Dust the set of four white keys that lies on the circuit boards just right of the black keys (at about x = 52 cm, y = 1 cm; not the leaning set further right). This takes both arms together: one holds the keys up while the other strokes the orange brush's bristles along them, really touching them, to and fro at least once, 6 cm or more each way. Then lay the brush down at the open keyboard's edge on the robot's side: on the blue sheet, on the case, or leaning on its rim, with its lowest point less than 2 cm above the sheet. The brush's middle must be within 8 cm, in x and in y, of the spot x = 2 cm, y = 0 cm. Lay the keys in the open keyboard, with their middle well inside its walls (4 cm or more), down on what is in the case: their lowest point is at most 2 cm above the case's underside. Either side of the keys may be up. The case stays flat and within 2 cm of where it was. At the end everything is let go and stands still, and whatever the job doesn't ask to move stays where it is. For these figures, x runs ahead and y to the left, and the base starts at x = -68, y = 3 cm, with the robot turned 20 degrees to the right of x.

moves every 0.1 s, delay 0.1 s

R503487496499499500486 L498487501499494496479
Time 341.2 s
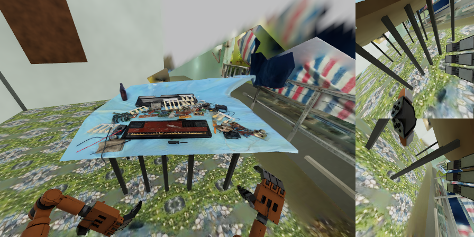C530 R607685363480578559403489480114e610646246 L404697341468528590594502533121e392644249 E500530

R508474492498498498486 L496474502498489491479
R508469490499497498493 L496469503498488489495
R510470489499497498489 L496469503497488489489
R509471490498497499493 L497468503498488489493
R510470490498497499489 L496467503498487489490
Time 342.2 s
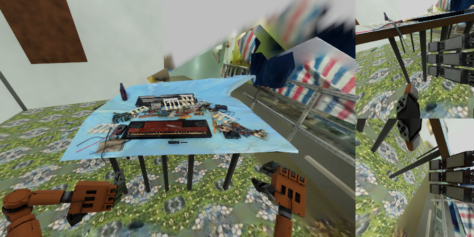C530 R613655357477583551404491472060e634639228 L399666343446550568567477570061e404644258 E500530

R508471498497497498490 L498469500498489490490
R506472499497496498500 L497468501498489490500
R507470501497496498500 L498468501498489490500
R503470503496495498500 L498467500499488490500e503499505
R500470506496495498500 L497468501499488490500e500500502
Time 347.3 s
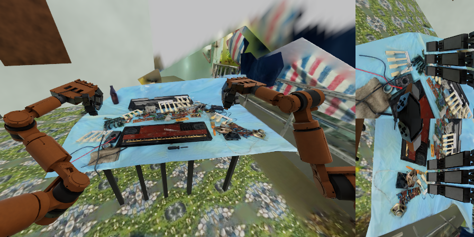C530 R567572412487599491435485426051e618597309 L372578414484599502442489580051e404599315 E500530

B514516487
B514516487
B513516487
B513515488
B513515487
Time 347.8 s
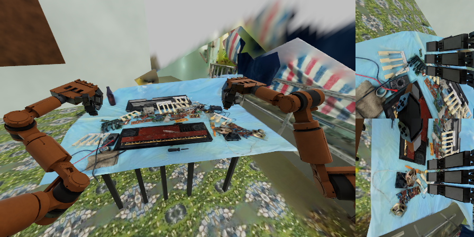C531 R571577408487599490435485425051e623603305 L376583409484599502441489580051e409604311 E500530

B514515487
B514516487
B514516487
B514516487
B513516487
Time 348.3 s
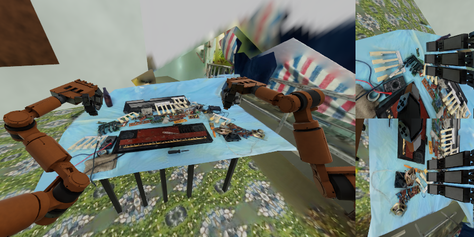C530 R569575414488599490436485424051e622600312 L374581411484599502440489579051e408602314 E500530

B513516487
B513515487
B514515487
B514515488
B514516487
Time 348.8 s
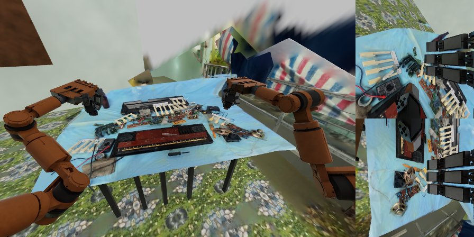C531 R572574408488599490436485425051e625599305 L377580406484599502440489580051e411601309 E500530

B514516487
B513516487
B513516487
B513516487
B513516487
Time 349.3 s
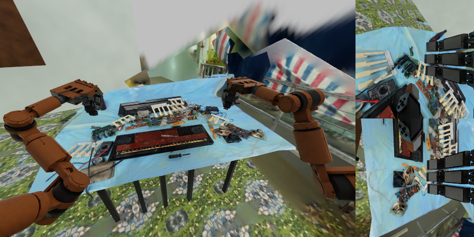C531 R572574412488599490436485424051e625600309 L377580409484599502440489579051e411601311 E500530

B514516487
B514515487
B514515487
B514515487
B513516487
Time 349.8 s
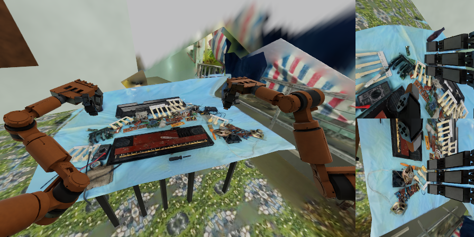C530 R572573412488599490436485425051e625598309 L378578411484599502441489580051e411600313 E500530

B513516487
B513516488
B513516488
B513516488
B514516487
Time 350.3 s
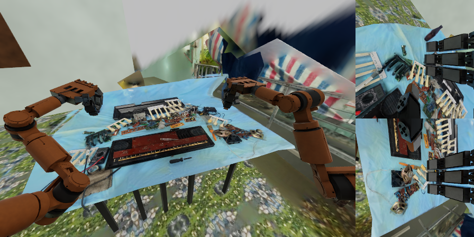C530 R572571411488599490436485424051e625597309 L377577408484599502440489579051e411599311 E500530

B514516487
B514516487
B514516487
B513515487
B513515487
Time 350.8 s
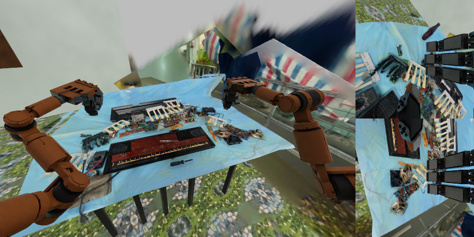C531 R572575411488599490436485424051e625600309 L377581408484599502440489579051e411602311 E500530

B513515487
B513516487
B513516487
B513516487
B513516487
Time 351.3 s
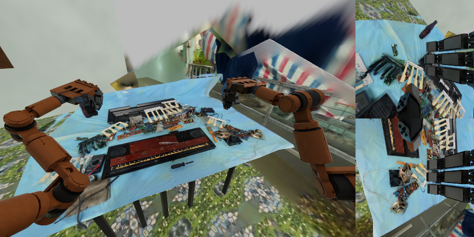C530 R571574413488599490437485424051e625599311 L376580408484599502439489579051e411601311 E500530

B514516487
B510512490
B507508494
B504505496
hold
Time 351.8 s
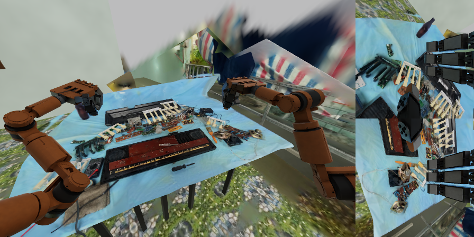C530 R572572410488599490436485425051e624597306 L377577408484599502441489580051e410599310 E500530

hold
hold
hold
hold
R500501500500500500540
R499502500500500500540
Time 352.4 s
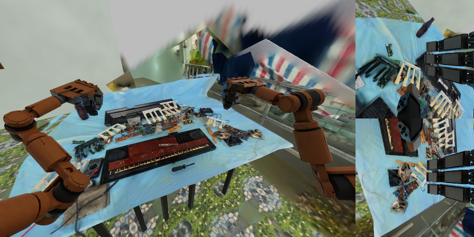C530 R572572409488599490436484425078e624597306 L377577408484599502441489580051e410599310 E500530

R500502500500500500523e489505501
R500501500500500500509e489505501
hold
hold
hold
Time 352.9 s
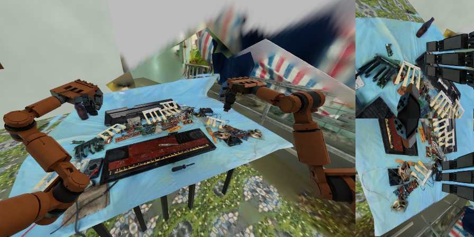C530 R573572410488599491435485425100e622599306 L377577408484599502441489580051e410599310 E500530

hold
hold
R497506500498499502500e498502499
R489521497494495508500e497509495
R480538492489491515500e496519489
R476547487486490521500e495525484
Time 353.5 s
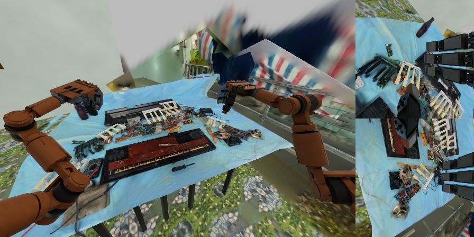C530 R570578409480597484441475423100e621602304 L377577408484599502441489580051e410599310 E500530

R476548484485490526500e495529480
R480544484485491528500e494529478
R487535486486494527500e495525479
R493525489489497522500e496520482
R498515493494499514500e497513488
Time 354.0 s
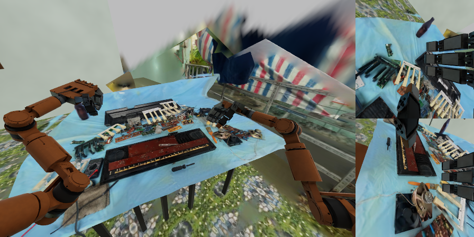C530 R560600401446572456473436428100e619614295 L377577408484599502441489580051e410599310 E500530

R499506497498499506500e499506495
hold
hold
hold
hold
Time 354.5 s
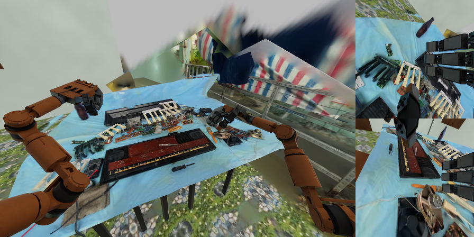C530 R560603400440565453480431430100e618618292 L377577408484599502441489580051e410599310 E500530

R497510502e498503497
R493531504e493510492
R492536504e492511491
R495520501e496506495
R499502500
hold
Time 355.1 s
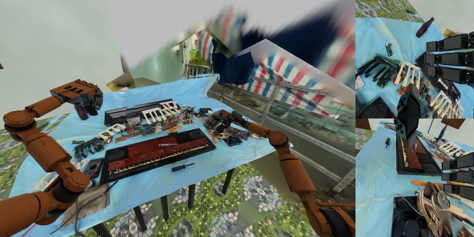C530 R557612402440565454480431430100e616620290 L377577408484599502441489580051e410599310 E500530

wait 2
R499502500
R499503500
R499502500
R500500500
hold
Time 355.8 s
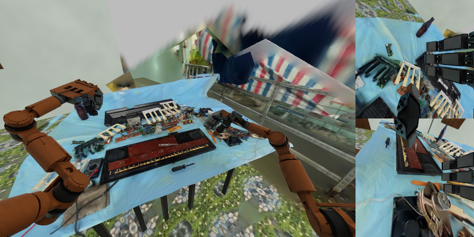C530 R557612402440565454480432430100e616620290 L377577408484599502441489580051e410599310 E500530

R500500500
R500499500
R500498500
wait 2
R500501500
R500502500
R500503500
R499503500
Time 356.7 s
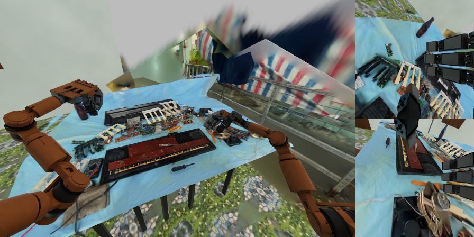C530 R557612402440565454480432430100e616620290 L377577408484599502441489580051e410599310 E500530

R499503500
R500500500
R500500500
R500501500
R500499500
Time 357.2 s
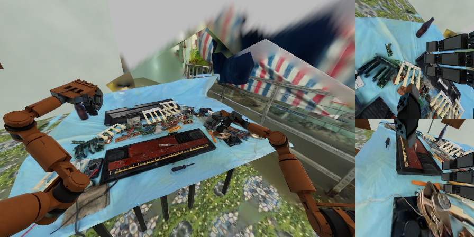C530 R557612402440565454480431430100e616620290 L377577408484599502441489580051e410599310 E500530

R501498499
hold
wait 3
R502502497
R504503494500498500500
R503505494
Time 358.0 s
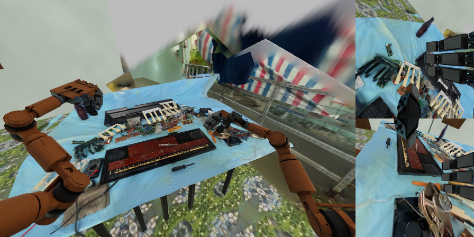C530 R557612401440565453481432430100e616621289 L377577408484599502441489580051e410599310 E500530

R500504496
R496503496
R495502497
R493501497
R492500497
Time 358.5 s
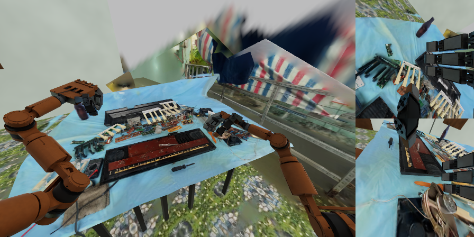C530 R557613399441565453482432429100e617622288 L377577408484599502441489580051e410599310 E500530

R490501496
R489501496
R488501495
R487500495
R492501497
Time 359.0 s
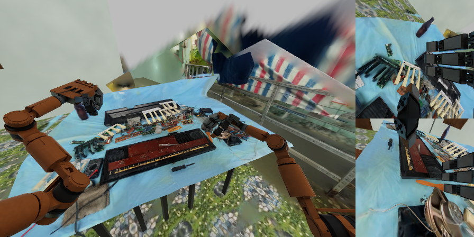C530 R551613397441565453481431430100e615623287 L377577408484599502441489580051e410599310 E500530

R497499500
R499496502
R499491504
R499486506
R492480514
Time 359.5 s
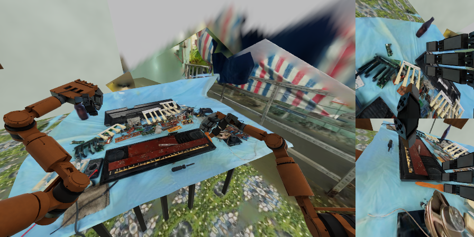C530 R550611397441565452481431430100e613622289 L377577408484599502441489580051e410599310 E500530

R486478520
R483477521
R483479520
R491488510
R497496502
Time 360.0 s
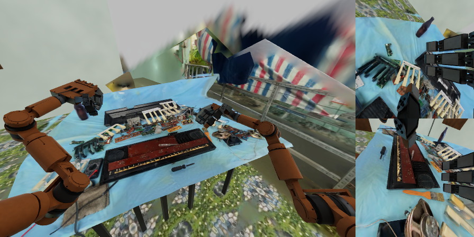C530 R542601406441565452482431430100e608614298 L377577408484599502441489580051e410599310 E500530

hold
hold
hold
R503504497501502500500
R505509494502503500500
R505512493502504500500
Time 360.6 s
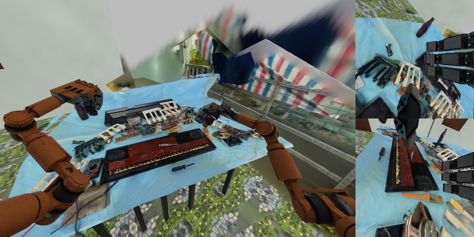C530 R542602405440565453481432429100e608615297 L377577408484599502441489580051e410599310 E500530

R505511493502504500500
R506512493502504500500
R506512493503504500500
R506512493503504500500
R505511493502505500500
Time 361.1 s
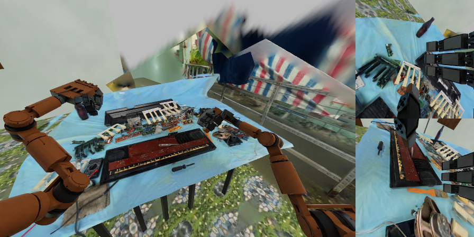C530 R545608401437567460476435428100e608623288 L377577408484599502441489580051e410599310 E500530

R504509495502503500500
R504510496502503500500
R503511496502504501500
R503514496502504500500
R502510497502503500500
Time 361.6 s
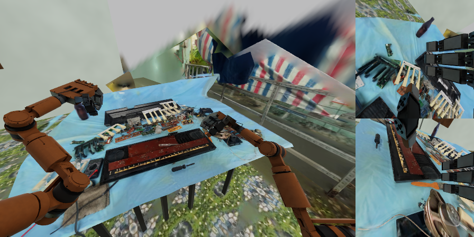C530 R548614399434568468470437428100e608629281 L377577408484599502441489580051e410599310 E500530

R502509498
R502510498
R500509498
R498506498500500501500
R498501499499499503500
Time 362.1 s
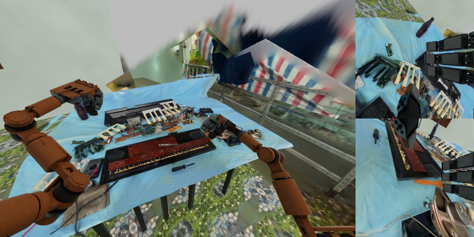C530 R548617398433568470470438427100e608631277 L377577408484599502441489580051e410599310 E500530

R497498498498498503500
R497496498497498503500
R496496498497498503500
R498495498498497502500
R501494499499497501500
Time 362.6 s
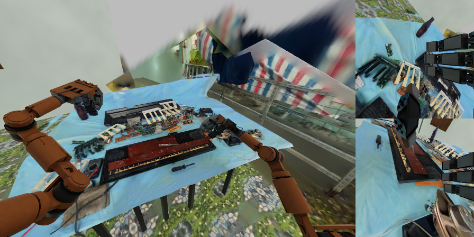C530 R547616397431564466475434429100e609630279 L377577408484599502441489580051e410599310 E500530

R501489502498497499500
R499483505498496497500
R494478511499492494500
R490475516500489493500
R489476519500489494500
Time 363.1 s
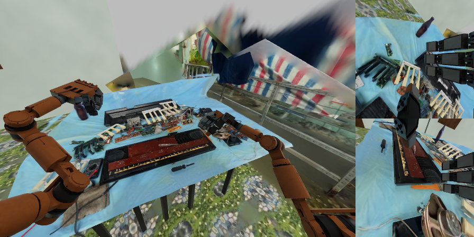C530 R545610400439566457478434429100e611623288 L377577408484599502441489580051e410599310 E500530

R490480521500489494500
R494488512500494497500
R497493503
hold
hold
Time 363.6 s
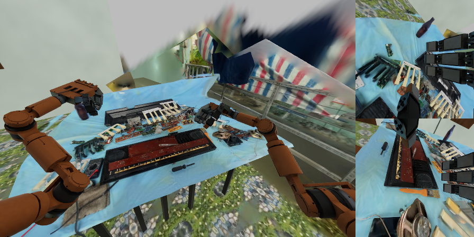C530 R542603406448570451482435426100e610611300 L377577408484599502441489580051e410599310 E500530

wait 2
R500501503e496500501
R500504510e487499502
R498510516501501501500e477498504
R494516517e471498503
R489521515e470496503
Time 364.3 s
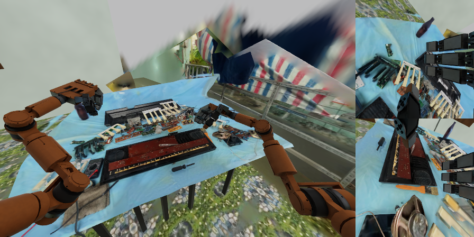C530 R542607412448571452481436425100e603610301 L377577408484599502441489580051e410599310 E500530

R486522509498499500500e474496502
R487515503e483496501
R494506500e493499500
R499500500
hold
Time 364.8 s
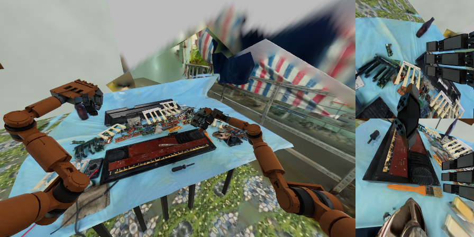C530 R538615414449570450482434427100e595609302 L377577408484599502441489580051e410599310 E500530

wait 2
R499501500
R499502500501500501500
hold
R500501500
R499503500
R499502500
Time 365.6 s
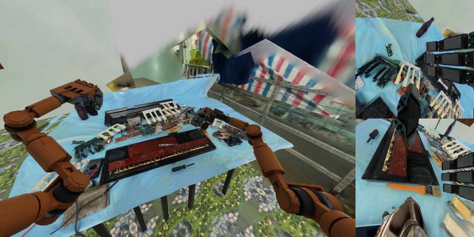C530 R538615414449570451482435426100e594610302 L377577408484599502441489580051e410599310 E500530

R499502500
R499502500
hold
R500502500
R500503501
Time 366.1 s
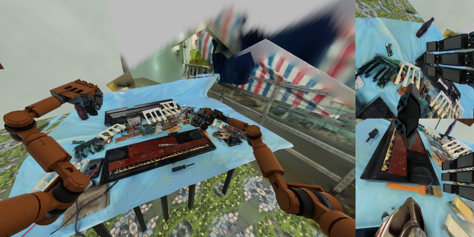C530 R538616414449570451482435426100e594610301 L377577408484599502441489580051e410599310 E500530

R500503500
R500502500
hold
R500500500
hold
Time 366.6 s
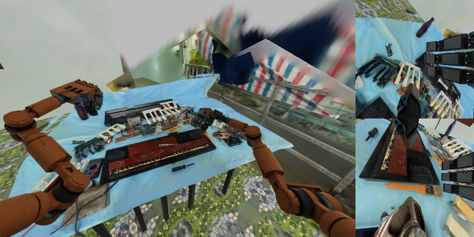C530 R538616415448570451482435426100e594610301 L377577408484599502441489580051e410599310 E500530

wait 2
R500500496
R501500491
R503501488499499499500
R505501487
R504501490
R505502490
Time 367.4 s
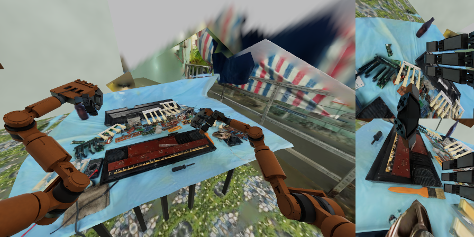C530 R538615410449570450483435426100e595613299 L377577408484599502441489580051e410599310 E500530

R505501488
R504502489
R504501490
R504501487500501501500
R504501487
